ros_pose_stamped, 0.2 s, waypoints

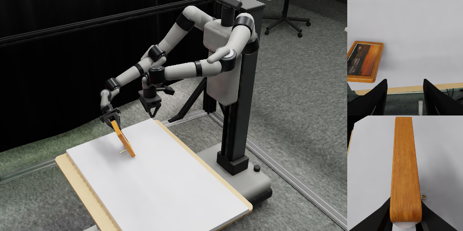R 556 -97 118, 2 87 -49, 91 -22 -36, 24. L 492 109 305, 0 -1 -100, 13 99 -1, 45. Camera 1241 1370 1292, -47 -68 -56, -82 57 0
right_pose: {position: {x: 0.5563, y: -0.0972, z: 0.1181}, orientation: {x: -0.731, y: -0.460, z: -0.276, w: 0.421}}
right_gripper: {position: 0.0237}
left_pose: {position: {x: 0.4917, y: 0.1091, z: 0.3052}, orientation: {x: 0.065, y: 0.998, z: -0.006, w: 0.003}}
left_gripper: {position: 0.0447}

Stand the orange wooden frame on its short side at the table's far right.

right_pose: {position: {x: 0.5561, y: -0.0961, z: 0.1168}, orientation: {x: -0.732, y: -0.460, z: -0.276, w: 0.421}}
right_gripper: {position: 0.0496}
left_pose: {position: {x: 0.4916, y: 0.1089, z: 0.3052}, orientation: {x: 0.066, y: 0.998, z: -0.007, w: 0.003}}
left_gripper: {position: 0.0448}
